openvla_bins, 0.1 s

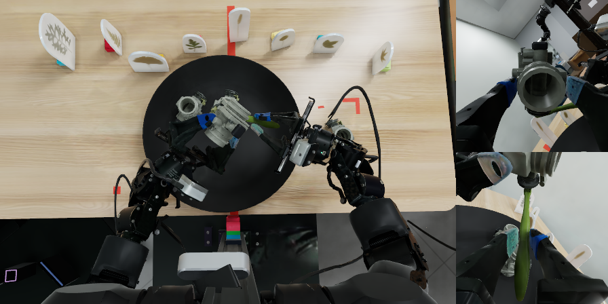R 55 -60 682, -93 -36 -3, 34 -87 -36, 13. L -6 -44 606, 73 -56 -39, 66 44 61, 59. Camera 850, -1 -12 -99

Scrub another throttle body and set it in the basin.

130 129 128 129 127 128 0 128 128 128 128 128 128 49
